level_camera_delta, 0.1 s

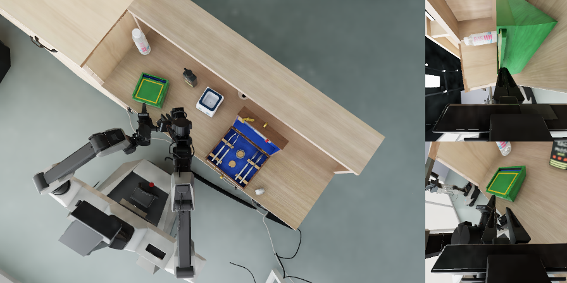R -201 1331 269, -51 50 70, 81 56 19, 19. L -312 1432 339, -5 21 98, -8 97 -21, 0. Camera 1499, 0 99 12, 100 0 0

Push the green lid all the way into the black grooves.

R500500500500500500501 L502503513500499501500
